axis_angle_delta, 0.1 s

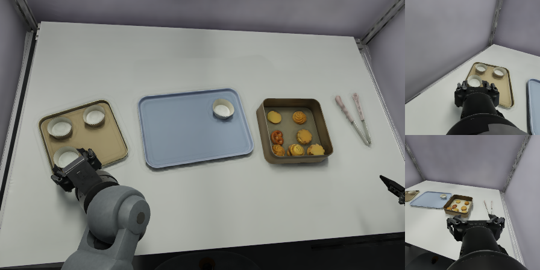R 305 -349 171, 80 19 -58, 25 -97 3, 102. L 406 415 29, 59 50 -63, 65 -76 0, 57. Camera 151 206 718, 41 -17 -90, -8 -99 15

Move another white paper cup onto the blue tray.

left position: 0.1 0.0 2.6; rotation: 0.26 -0.96 0.07 0.3; gripper: 5.5
